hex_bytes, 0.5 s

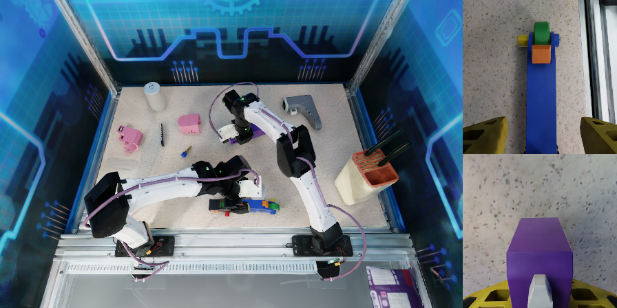R 25 902 587, -5 99 10, -37 -11 92, 20. L 38 837 298, 51 86 -1, -3 1 -100, 54. Camera 951, -1 87 49, 100 2 0

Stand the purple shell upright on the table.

7FB8017FB800800800ED98008008008008008006C9
